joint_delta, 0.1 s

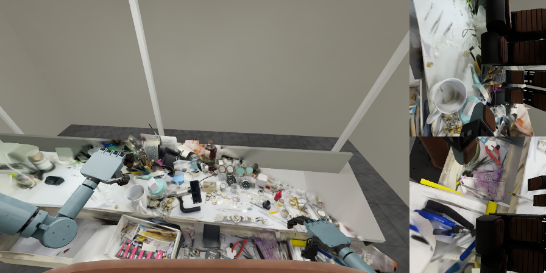R joints 144 -38 -59 82 -68 -75 -6, 318 -391 21, -28 21 -94, -92 20 32, 103, tips -76 -56 119, -103 -169 115, -84 -190 107, -14 -81 61, 5 -92 52. L joints -165 -69 49 94 43 -89 50, 508 327 250, 25 3 -97, 96 11 25, 34, tips -72 78 104, -74 120 110, -52 134 110, -12 83 61, 8 92 53. Torso joints 344. Base. Camera 57 0 794, 78 1 -63, 1 -100 -1

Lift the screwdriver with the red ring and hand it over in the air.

R498503500503498497496498t500500500i500500500m501502501r500500500l500500501 L500500500500500500500502t500501499i500499500m500499500r500500500 B500500500
